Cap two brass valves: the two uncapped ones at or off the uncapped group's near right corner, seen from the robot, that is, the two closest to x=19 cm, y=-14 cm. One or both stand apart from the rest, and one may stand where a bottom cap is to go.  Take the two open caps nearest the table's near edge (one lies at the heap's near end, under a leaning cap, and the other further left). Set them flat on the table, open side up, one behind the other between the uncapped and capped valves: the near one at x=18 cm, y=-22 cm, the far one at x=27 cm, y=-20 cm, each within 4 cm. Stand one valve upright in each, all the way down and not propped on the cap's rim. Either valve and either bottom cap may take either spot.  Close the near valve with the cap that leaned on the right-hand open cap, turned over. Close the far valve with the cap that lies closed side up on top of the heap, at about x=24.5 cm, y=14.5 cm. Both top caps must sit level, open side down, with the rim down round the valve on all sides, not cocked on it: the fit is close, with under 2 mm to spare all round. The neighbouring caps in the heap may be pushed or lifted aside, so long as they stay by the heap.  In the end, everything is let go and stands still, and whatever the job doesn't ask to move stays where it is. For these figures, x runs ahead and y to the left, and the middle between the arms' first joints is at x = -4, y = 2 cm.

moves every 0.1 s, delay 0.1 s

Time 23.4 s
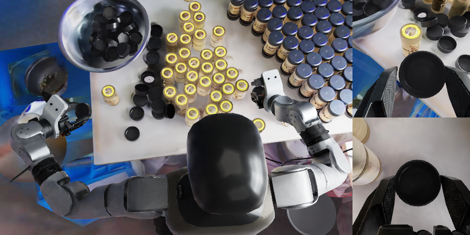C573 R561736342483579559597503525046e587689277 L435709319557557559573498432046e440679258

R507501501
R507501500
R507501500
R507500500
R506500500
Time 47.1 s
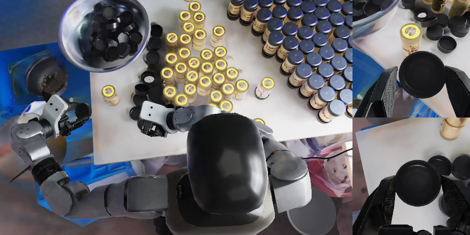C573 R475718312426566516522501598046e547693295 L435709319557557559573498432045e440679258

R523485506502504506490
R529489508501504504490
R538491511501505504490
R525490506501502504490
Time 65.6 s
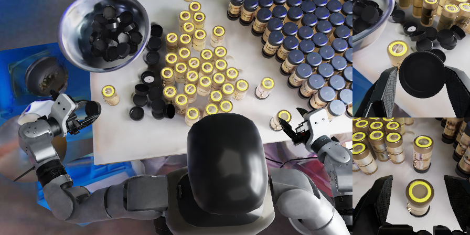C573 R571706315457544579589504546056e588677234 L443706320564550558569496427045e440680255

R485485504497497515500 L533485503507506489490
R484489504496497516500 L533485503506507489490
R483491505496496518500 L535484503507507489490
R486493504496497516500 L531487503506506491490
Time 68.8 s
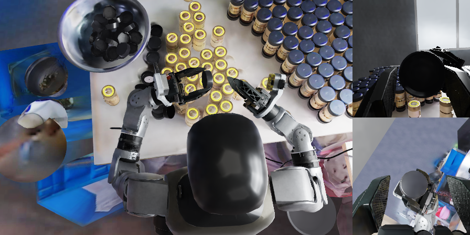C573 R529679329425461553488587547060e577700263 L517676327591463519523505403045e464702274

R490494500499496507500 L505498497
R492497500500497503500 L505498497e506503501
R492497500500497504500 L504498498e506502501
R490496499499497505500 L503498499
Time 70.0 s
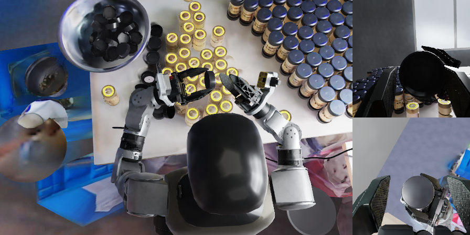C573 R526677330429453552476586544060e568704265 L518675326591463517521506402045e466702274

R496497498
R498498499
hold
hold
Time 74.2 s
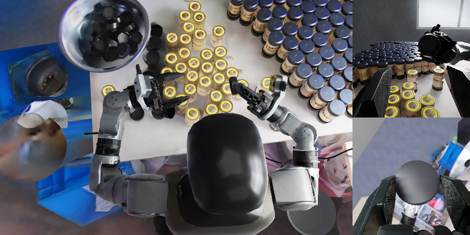C573 R532683326418467547496585553045e576701263 L503684325597488522522499403056e453696270

R536512495510503480490 L479527504488497519500
R536511496510503479490 L478528505488497520500
R536511497510504479490 L478527505488497520500
R537511497511504479490 L478527505488497520500
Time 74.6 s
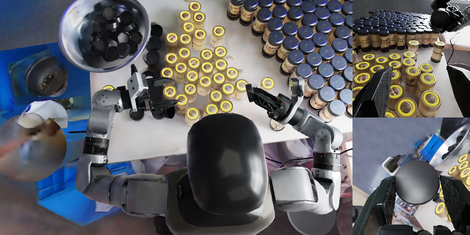C573 R543688323412484545516578560045e584695261 L497693326596513524525490404056e448691270

R537511497511504479490 L478527505488497520500
R538511497511504478490 L477528505488497520500
R538510497511504478490 L477528505488497520500
R539510497511503478490 L477529504488496520500
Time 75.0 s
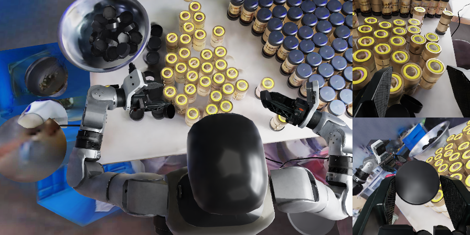C573 R554693321411501546535565567045e589689257 L491702327590539521529483406056e445685272

R538511497512503477490 L478530503488496521500
R538512496512503477490 L478530502488496521500
R535514493512503477490 L479531501488496521500
R534515491511503476490 L480532499488496521500
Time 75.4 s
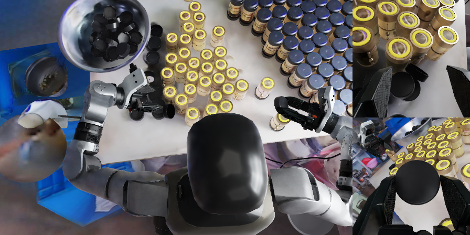C573 R565699319414517548550548572045e592685254 L485712327578561515535478409056e444682275

R531517488512503476490 L482528499490496518500
R528516488511502477490 L484522500492496515500
R520510492509502484490 L488513501495497510500
R517508493507502485490 L492505502498498505500
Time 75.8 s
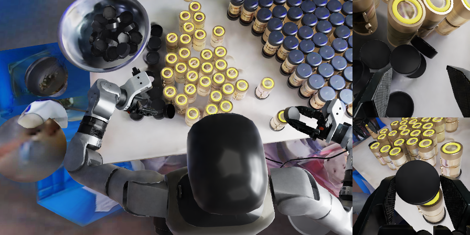C573 R573706314421532552560527575045e591684249 L481722326564576508541475412056e445681278

R516509493506502487490e500493489 L494500503500498502500
R516509493506502487490e501492489 L495498504
R514507494506501489490 L496498504
R511504496505501491490 L496497504
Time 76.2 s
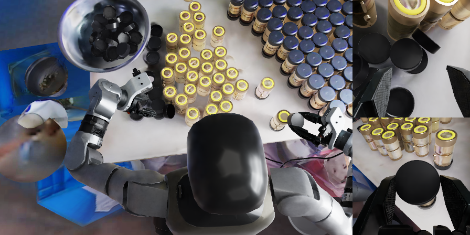C573 R576710311426539555563514576045e591683245 L480723326562578507542474413056e445680279

R511504496503502492490 L497497504
R510503497503502493490 L497497503
R510502497503502493490 L498498502
R510502498503501493490
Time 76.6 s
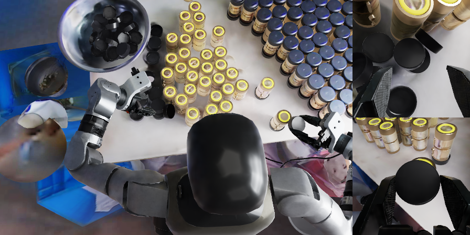C573 R577712310428541556564508576045e590683244 L480723326562578508543475413056e445680279

R511502497503502493490
R511502497503502493490
R510501498502502495490e502494496
R509499500502501496490e503493499
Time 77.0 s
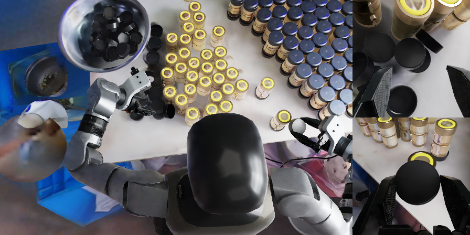C573 R578714308430544557564503576045e589683243 L479722327561578508543475413056e445680279

R507498500
R507496501
R507496501
R507497501
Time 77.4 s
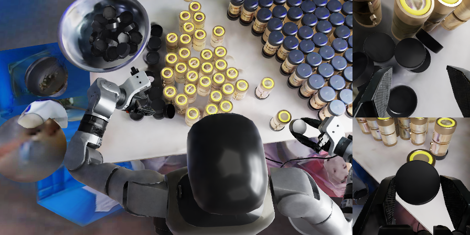C573 R579714308431544557564502577045e590682242 L479722327561578508544475413056e445680279

R506497501
R504498500
R502499500
hold
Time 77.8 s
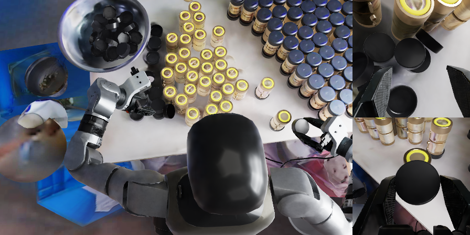C573 R580713308432545558565501576045e590682242 L479722327561578508543475413056e445680279

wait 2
R493500506498500499490
R486501513497500499490
R480502516495499499490 L501506502501500499500
R478504516495499499490 L502512505
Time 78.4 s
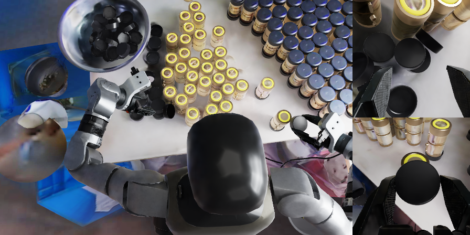C573 R578713311433547558565501576045e591681243 L479722327562578508543475413056e445680279

R484507510496499499490 L502517507502499498500
R490511505 L501520505
R494509503 L501523501
R494507503 L500527495
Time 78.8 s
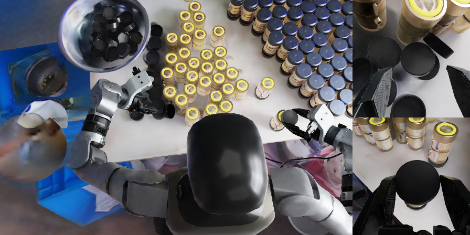C573 R573714315433549556565503576045e592682246 L481727329563577511543477413056e447683280

R493503504498500499490 L501522495
R492502505498500498490 L504514498
R493504504494500493490 L508508501
R494505503491499489490 L511506502
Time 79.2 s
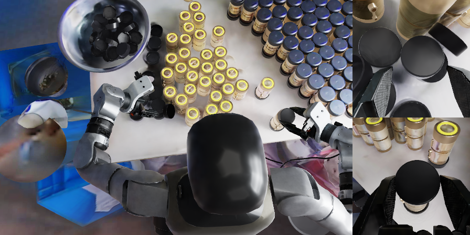C573 R572715317434551555566503575045e592682248 L482732329563577511544477413056e448686280

R495507501488499487490 L511505503
R496508500488500487490 L509505502
R498506499492501492490 L505504501500501500477
R498505499496501497490 L503503500500500500477
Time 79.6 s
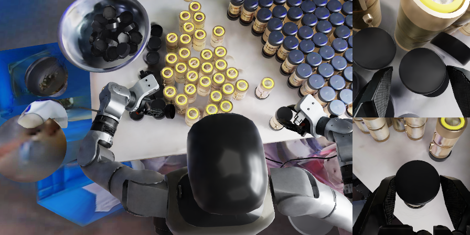C573 R571716318442566548565502576045e595678251 L485733330563577511544477413051e450687281

R499503499 L502502499500501500486
R499503499 L502502499499500500491
R499503498 L502502498499501500491
R499503498 L502502499499501500491
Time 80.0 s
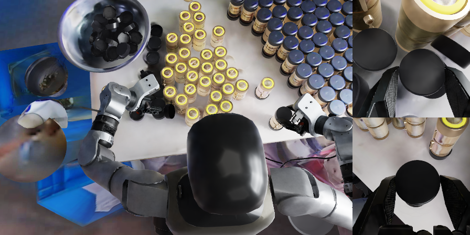C573 R570717318443567547565502576045e596677251 L485733330563577511544477413042e450687281

R500503498 L499491498
R500503498 L496481497
R500503498 L497469496505500499490
R500503499 L501464498509500496490
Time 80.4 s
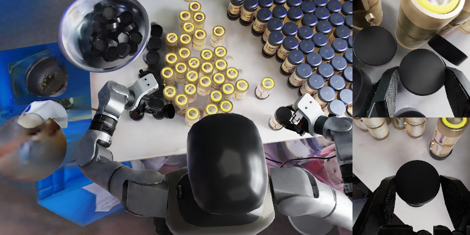C573 R570717318443567547566503575045e596677251 L483730330562578511544478413042e449685281

R500502499 L503473498509500496490
R500503498 L504477499509500496490
R501503498 L503479499509499496490
R501503498 L502479499510499496490
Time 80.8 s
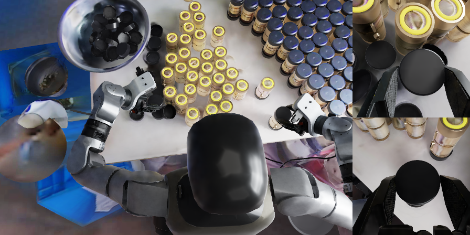C573 R570717318443567547565503576045e596677252 L484722329564575519543486411042e445683277

R501502498 L503482500509500496490
R501502498 L503486500507500497490
R501502499 L502488500505500498490
L501490499504500498490
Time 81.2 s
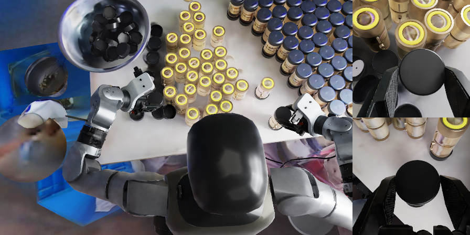C573 R570717318443567547566503575045e596677251 L484717329566571526543493410042e444682273

R501502499 L501491499504500498490
R501502499 L501491499504500498490
R501502499 L501491499504500498490
R501502499 L501492499503500498490
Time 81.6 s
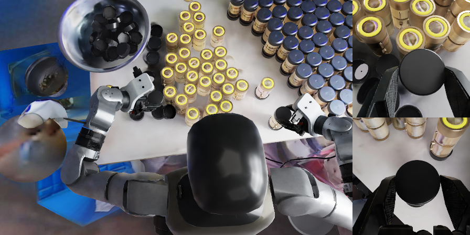C573 R570717318443567547566503575045e596677252 L484714329566569529543497410042e443682272

R501502499 L501494499
R501502499 L500496499
R501502498 L500498498
R501502499
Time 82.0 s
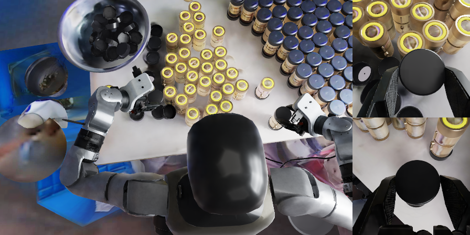C573 R570717318443567547566503575045e596677252 L484713329567568531543498410042e443682271

R500501499
hold
R500502498
R500501499
